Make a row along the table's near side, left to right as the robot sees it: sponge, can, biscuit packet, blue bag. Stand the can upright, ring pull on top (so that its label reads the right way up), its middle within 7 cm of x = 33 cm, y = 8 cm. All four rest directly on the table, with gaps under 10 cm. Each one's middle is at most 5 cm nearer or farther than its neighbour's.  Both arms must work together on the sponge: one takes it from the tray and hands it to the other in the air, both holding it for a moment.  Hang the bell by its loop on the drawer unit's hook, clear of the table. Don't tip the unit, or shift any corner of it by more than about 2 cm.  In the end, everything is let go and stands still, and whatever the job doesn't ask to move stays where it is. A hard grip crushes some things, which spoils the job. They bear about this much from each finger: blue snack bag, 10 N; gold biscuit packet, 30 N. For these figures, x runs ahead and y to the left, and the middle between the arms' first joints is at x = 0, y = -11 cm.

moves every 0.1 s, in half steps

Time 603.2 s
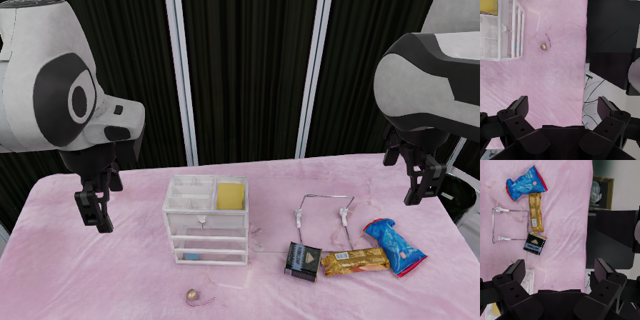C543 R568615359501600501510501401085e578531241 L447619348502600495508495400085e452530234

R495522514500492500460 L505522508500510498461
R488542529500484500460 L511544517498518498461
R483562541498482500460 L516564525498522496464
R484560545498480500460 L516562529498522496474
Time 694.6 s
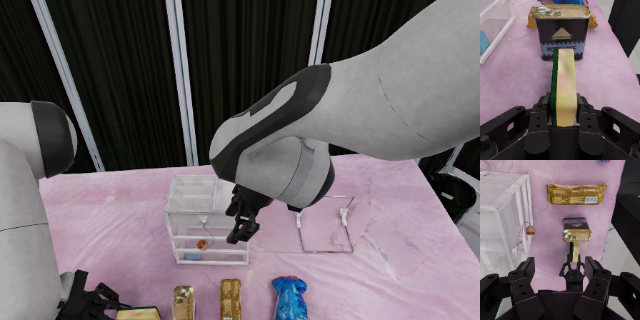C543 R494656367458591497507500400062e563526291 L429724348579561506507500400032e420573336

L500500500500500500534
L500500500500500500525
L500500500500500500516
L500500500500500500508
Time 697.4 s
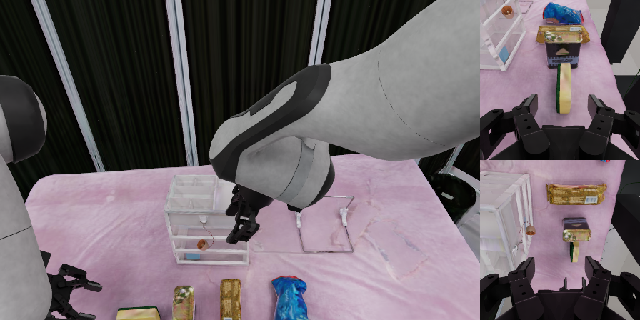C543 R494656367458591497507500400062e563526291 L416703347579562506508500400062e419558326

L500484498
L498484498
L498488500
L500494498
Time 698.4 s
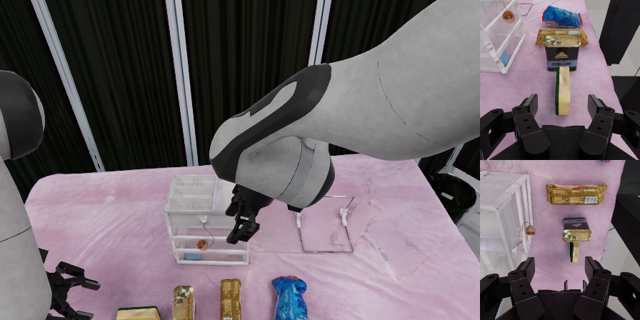C543 R494656367458591497507500400062e563526291 L416700347579562506507500400062e420556325

hold
hold
hold
hold
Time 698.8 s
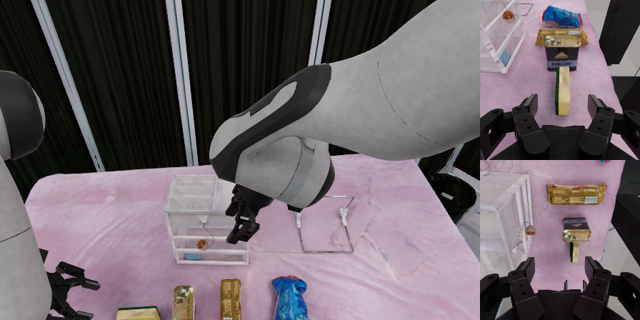C543 R494656367458591497507500400062e563526291 L416700347579562506507500400062e420556325

hold
hold
hold
hold
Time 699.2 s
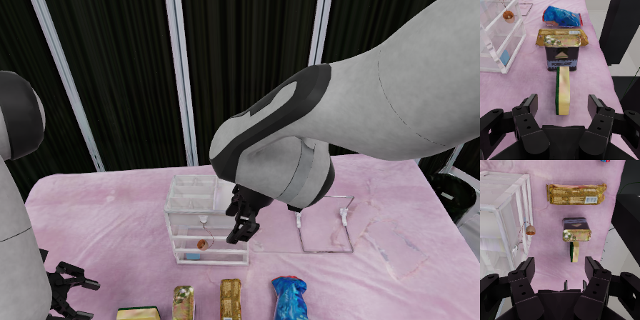C543 R494656367458591497507500400062e563526291 L416700347579561506507500400062e420556325

hold
hold
hold
hold
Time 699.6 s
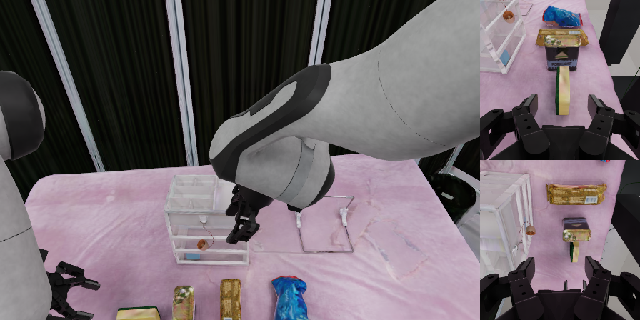C543 R494656367458591497507500400062e563526291 L416700347579561506507500400062e420556325

done
